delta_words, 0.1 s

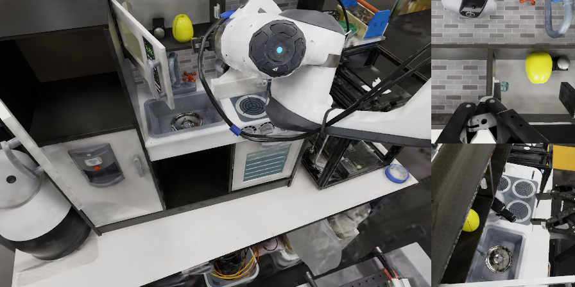R 0 337 609, -24 43 87, -96 1 -27, 68. Camera 1151, 0 77 64, 100 0 0

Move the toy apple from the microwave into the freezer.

R left 30 up 4 away 54 tipaway 0 open 7
